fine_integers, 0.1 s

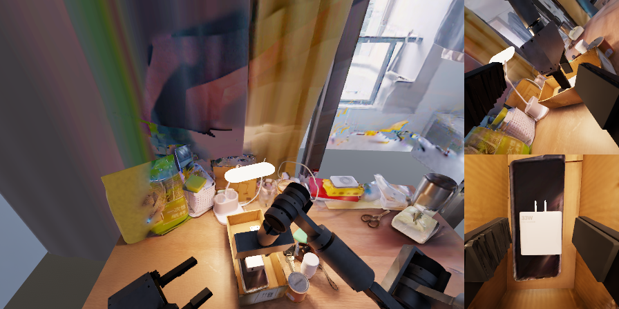R 501 -69 67, 34 6 -94, 17 -99 0, 64. L 374 76 173, 62 -79 5, -45 -40 -79, 72. Base. Camera 123 1 688, 82 -1 -57, -1 -100 0
50123,-6935,6705,-30503,-2644,-5457,6418,37390,7639,17319,-13214,17137,-22646,7174,0,0,0

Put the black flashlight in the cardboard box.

50152,-6959,7805,-30505,-2622,-5467,6390,37392,7639,17325,-13216,17148,-22643,7175,0,0,1
